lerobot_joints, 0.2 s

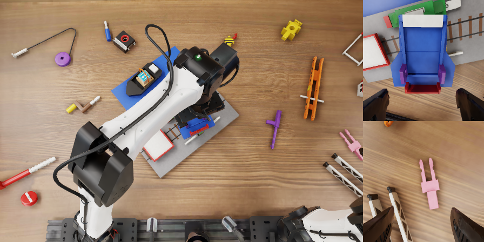R joints -61 93 62 -54 -23 -79, 202 -475 106, 38 12 -92, 32 -95 1, 59. L joints -43 116 104 -78 -1 -67, 287 -8 149, 0 1 -100, 42 -91 0, 68. Camera 29 21 890, 31 1 -95, -1 -100 -1
{"right_j1.pos": -61.1, "right_j2.pos": 93.4, "right_j3.pos": 62.2, "right_j4.pos": -54.0, "right_j5.pos": -22.8, "right_j6.pos": -79.2, "right_grip.pos": 66, "left_j1.pos": -42.8, "left_j2.pos": 115.7, "left_j3.pos": 103.7, "left_j4.pos": -78.4, "left_j5.pos": -1.1, "left_j6.pos": -67.1, "left_grip.pos": 76}

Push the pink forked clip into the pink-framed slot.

{"right_j1.pos": -62.4, "right_j2.pos": 93.1, "right_j3.pos": 64.2, "right_j4.pos": -56.7, "right_j5.pos": -21.4, "right_j6.pos": -78.7, "right_grip.pos": 67, "left_j1.pos": -42.8, "left_j2.pos": 115.7, "left_j3.pos": 103.7, "left_j4.pos": -78.4, "left_j5.pos": -1.1, "left_j6.pos": -67.1, "left_grip.pos": 75}
